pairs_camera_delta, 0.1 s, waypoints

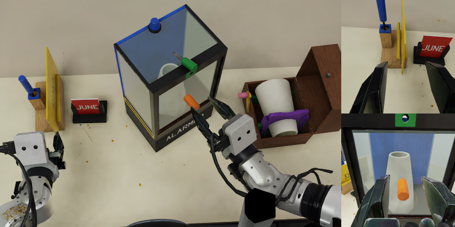R 62 -14 745, -58 -74 34, 82 -52 24, 35. L -252 48 803, -13 -63 76, 99 -12 7, 40. Camera 875, 1 -44 -90

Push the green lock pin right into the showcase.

R: position x=-5 y=-41 z=-68 rotation rx=-2.9 ry=+0.2 rz=-0.6 grip=+1 | L: position x=+0 y=+0 z=+0 rotation rx=-0.2 ry=+0.1 rz=+0.2 grip=-1
